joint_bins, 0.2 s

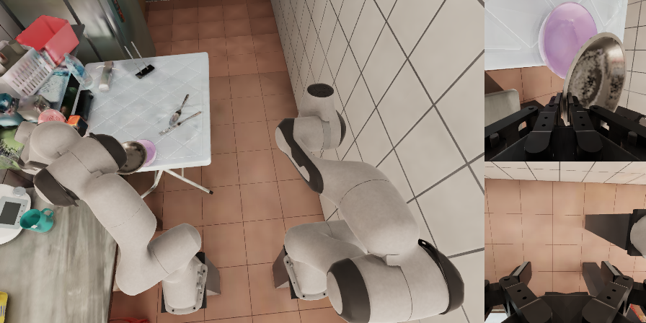R joints 0 -40 1 -154 0 111 44, 319 -245 307, -5 -1 -100, -100 -3 5, 85. L joints 30 34 17 -95 -35 94 15, 474 555 154, -1 -63 -77, 0 -77 63, 7. Camera -146 4 1164, 48 -3 -88, -10 -100 -2

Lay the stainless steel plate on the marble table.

128 128 128 128 128 128 128 255 141 129 135 131 136 119 142 1
